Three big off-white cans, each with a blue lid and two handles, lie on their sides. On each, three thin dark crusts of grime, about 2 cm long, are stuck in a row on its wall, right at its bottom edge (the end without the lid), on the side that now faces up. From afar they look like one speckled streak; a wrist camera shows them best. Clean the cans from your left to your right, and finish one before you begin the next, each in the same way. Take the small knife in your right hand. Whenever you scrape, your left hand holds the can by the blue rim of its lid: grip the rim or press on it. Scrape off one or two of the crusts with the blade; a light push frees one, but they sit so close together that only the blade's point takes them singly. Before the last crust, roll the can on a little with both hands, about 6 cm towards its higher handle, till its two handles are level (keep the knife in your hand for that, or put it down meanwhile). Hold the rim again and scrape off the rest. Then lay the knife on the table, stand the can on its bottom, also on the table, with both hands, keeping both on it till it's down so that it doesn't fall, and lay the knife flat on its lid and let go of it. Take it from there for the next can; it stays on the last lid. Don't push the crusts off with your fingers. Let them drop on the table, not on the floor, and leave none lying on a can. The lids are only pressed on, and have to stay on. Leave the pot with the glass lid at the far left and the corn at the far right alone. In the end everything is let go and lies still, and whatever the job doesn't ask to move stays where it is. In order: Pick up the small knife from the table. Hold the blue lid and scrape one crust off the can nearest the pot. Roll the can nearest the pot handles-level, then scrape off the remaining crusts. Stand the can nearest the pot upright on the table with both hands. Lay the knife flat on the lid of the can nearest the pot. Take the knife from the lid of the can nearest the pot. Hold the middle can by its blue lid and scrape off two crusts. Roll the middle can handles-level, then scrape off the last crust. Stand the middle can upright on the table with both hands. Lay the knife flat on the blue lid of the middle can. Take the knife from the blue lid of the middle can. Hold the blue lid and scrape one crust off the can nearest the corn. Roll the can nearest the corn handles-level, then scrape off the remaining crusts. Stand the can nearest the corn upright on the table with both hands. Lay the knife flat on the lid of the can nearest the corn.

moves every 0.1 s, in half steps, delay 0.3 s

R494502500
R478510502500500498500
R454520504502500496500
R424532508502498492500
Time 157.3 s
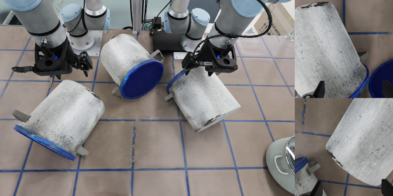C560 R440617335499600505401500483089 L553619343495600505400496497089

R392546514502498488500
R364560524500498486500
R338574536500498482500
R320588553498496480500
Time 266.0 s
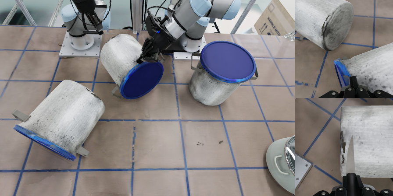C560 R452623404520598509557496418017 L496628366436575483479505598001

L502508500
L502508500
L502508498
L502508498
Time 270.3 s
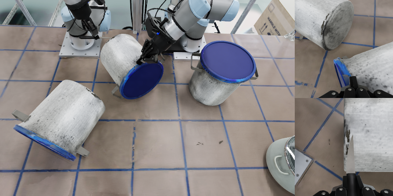C560 R446628403520597509557496418017 L496629366436575483479505598001

R480492526 L502504500
R486472510 L502504500
R490454496 L502504500
R500436476 L502504500
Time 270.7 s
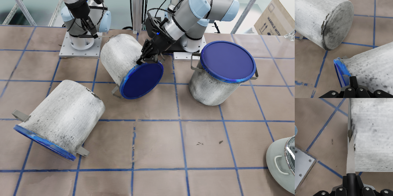C560 R444629406520598509557496418018 L496629366436575483479505598001

R506426462 L502504500
R510430458 L502504500
R512438458 L502504500
R510456468 L502504500
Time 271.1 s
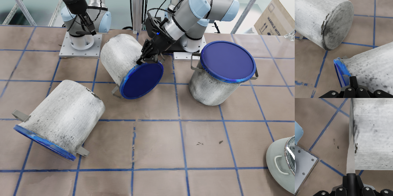C560 R443624406520597509557496418018 L496629366436575483479505598001

R508472478 L502504500
R504484488 L502504500
R502492494 L502504500
R502494498 L502504500
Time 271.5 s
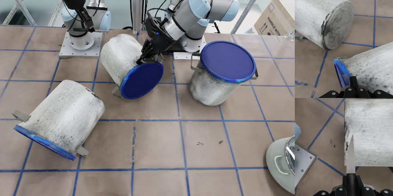C560 R444617402520598509557496418018 L496629366436575483479505598001

L502504500
L502504500
L502504500
L502504500
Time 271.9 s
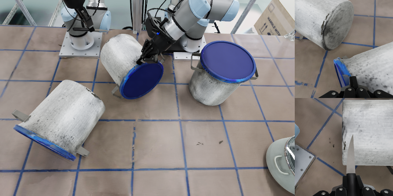C560 R444616401520598509557496418018 L496629366436575483479505598001

L502504500
L502504500
R514516504512500494490 L502504500
R546548514538500480490 L502504500
R590582528572502462490 L502504500
R624600540602506448490 L502504500
R638598544614512442490 L502504500
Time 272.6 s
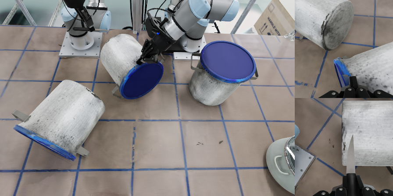C560 R445616401521597510557496418018 L496629366436575483479505598001

R622576538602514450490 L502504500
R586548526574512464490 L502504500
R554526516546508478490 L502504500
R528514508524504488490 L502504500
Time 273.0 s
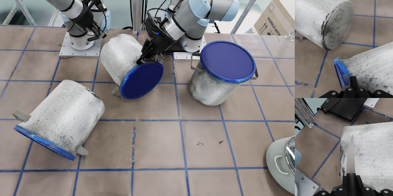C560 R457627405538582542557515419018 L496629366436575483479505598001

R514506504512502494490 L502504500
R506504502 L502504500
R502502502 L502504500
L502504500
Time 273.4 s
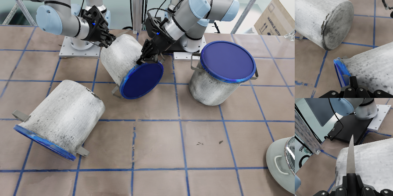C560 R466631407549565558556528422018 L496629366436575483479505598001

L502504500
L502504500
L502504500
L502504500
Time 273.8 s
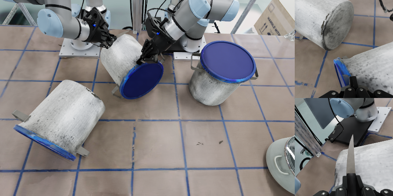C560 R466631407550563560556529422018 L496629366436575483479505598001

R500502500 L502504500
R500506500 L502504500
R502506500 L502504500
R502508502 L502504500
R502508502 L502504500
R502508502 L502504500
R504508502 L502504500
R504508502 L502504500
R504506502 L502504500
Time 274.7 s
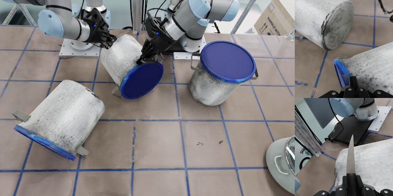C560 R466632407550563559556529422018 L496629366436575483479505598001

R504506500 L502504500
R504506500 L502504500
R502506500 L502504500
R502508500 L502504500
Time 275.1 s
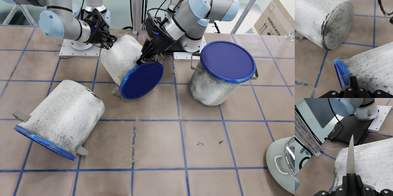C560 R467633408550563559556529422018 L496629366436575483479505598001

R502508500 L502504500
R504508502 L502504500
R504506502 L502504500
R504504502 L502504500
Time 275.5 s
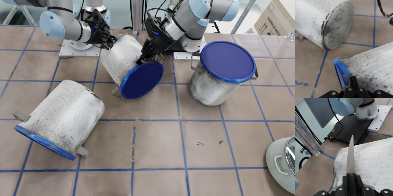C560 R467634408550563559556529422018 L496629366436575483479505598001

L502504500
L502504500
L502504500
L502504500
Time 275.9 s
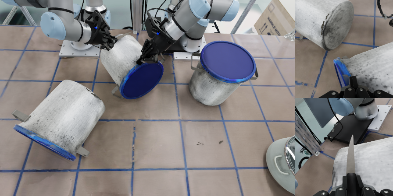C560 R467635408550563559556529422018 L496629366436575483479505598001

L502504500
L502504500
L502504500
L502504500
L502504500
L502504500
R504502502498500502490 L506504502
R508500504 L510504504
R514500508496500506490 L518504508
R520500512494500510490 L524504512
R526500516492500512490 L530504516
R528500518492500514490 L532504518
R530500520490500514490 L534504520
R530500520490500514490 L534504520
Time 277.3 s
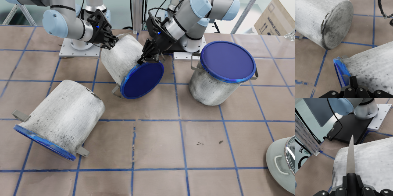C560 R468634409549565558555528422017 L497629367436575483479505598001

R530500520490500514490 L534504520
R530500520490500514490 L536504520
R530502520492500514490 L536504522
R530502520492500514490 L536506522
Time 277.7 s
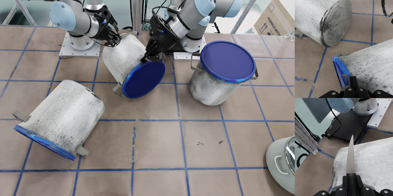C560 R472634411545570555554528421017 L501629369436575483479505598001

R530502520492500514490 L536506520
R530502520490500516490 L534506520
R532502520490500516490 L534506520
R532502520490500516490 L536506520
